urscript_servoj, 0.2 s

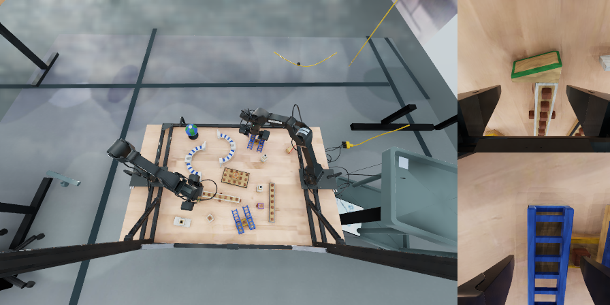R joints -39 129 102 -63 1 69, 272 -126 43, 0 -1 -100, -31 -95 1, 54. L joints -26 79 40 -31 -6 -18, -108 204 60, -5 -34 -94, 99 -14 0, 77. Camera -290 22 1046, 41 1 -91, 2 -100 0
servoj([-0.6840, 2.2488, 1.7723, -1.0996, 0.0096, 1.1999]) # right
rq_move(83) # right
servoj([-0.4475, 1.3836, 0.6924, -0.5456, -0.1105, -0.3064]) # left
rq_move(8) # left

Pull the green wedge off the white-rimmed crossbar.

servoj([-0.6846, 2.2296, 1.8265, -1.1731, 0.0096, 1.2018]) # right
rq_move(80) # right
rq_move(7) # left
